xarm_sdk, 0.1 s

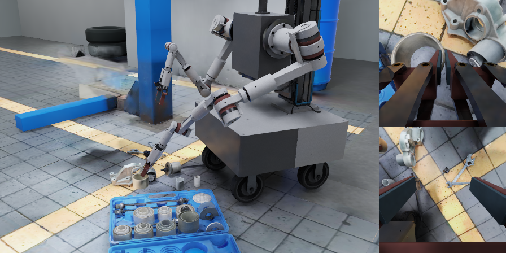R 396 -402 360, 28 1 -96, -1 -100 -1, 78. L 569 -77 104, 39 -33 -86, -63 -77 1, 5. Camera 935 1620 980, -32 -88 -34, -94 34 0
right.set_servo_cartesian([395.9, -402.2, 359.6, -179.2, -16.5, -1.0])
right.set_gripper_position(849)
left.set_servo_cartesian([569.4, -77.4, 103.7, 179.5, -30.9, -39.1])
left.set_gripper_position(59)

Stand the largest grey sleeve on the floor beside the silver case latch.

right.set_servo_cartesian([395.9, -402.2, 359.6, -179.3, -16.4, -0.9])
left.set_servo_cartesian([566.0, -77.1, 89.1, 179.3, -30.9, -39.4])
left.set_gripper_position(0)
